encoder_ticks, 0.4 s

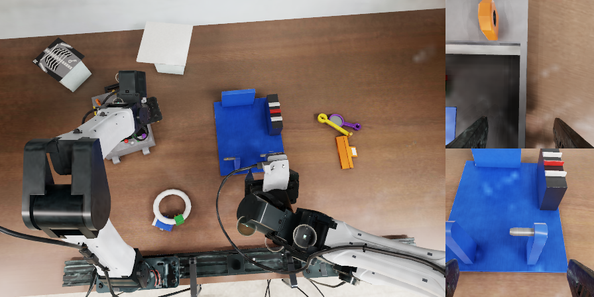R joints 63 67 25 -14 46 46, 221 -79 114, 82 3 -58, 3 -100 0, 76. L joints -4 113 63 -14 -10 -16, 441 246 31, 46 12 -88, 25 -97 0, 46. Camera 61 30 791, 31 -1 -95, -7 -100 -1
2770,2813,2335,1883,2568,2572,76,2006,3330,2770,1892,1939,1865,46

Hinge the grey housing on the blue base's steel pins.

2770,2813,2335,1883,2568,2572,75,2004,3329,2767,1901,1938,1864,2
